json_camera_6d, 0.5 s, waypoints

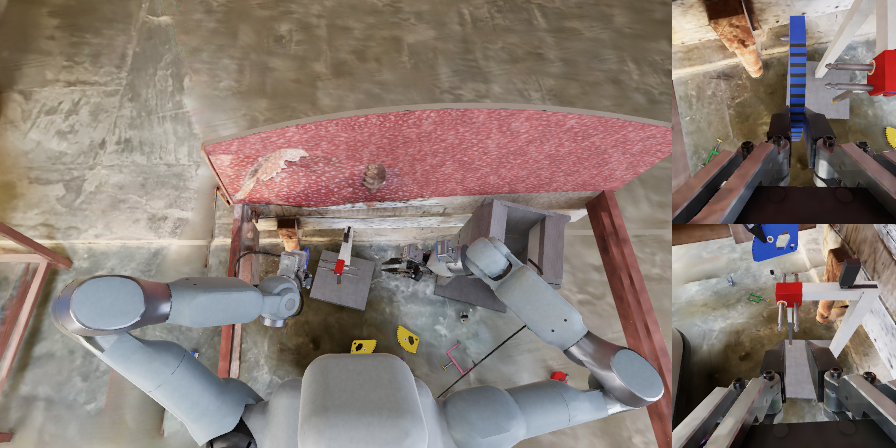R 140 123 1130, -75 15 64, 17 -90 40, 18. L -99 137 1157, 10 -8 99, 98 18 -8, 10. Camera 1549, 0 -40 -91
{"right": {"position": [0.140, 0.123, 1.130], "rotation": [-0.639, -0.406, -0.653, 0.165, -0.902, 0.399], "gripper": 0.018}, "left": {"position": [-0.099, 0.137, 1.157], "rotation": [0.170, -0.981, -0.097, 0.980, 0.178, -0.085], "gripper": 0.010}}

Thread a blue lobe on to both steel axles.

{"right": {"position": [0.140, 0.124, 1.131], "rotation": [-0.640, -0.409, -0.651, 0.167, -0.900, 0.402], "gripper": 0.019}, "left": {"position": [-0.081, 0.146, 1.179], "rotation": [0.178, -0.979, -0.098, 0.979, 0.187, -0.086], "gripper": 0.000}}
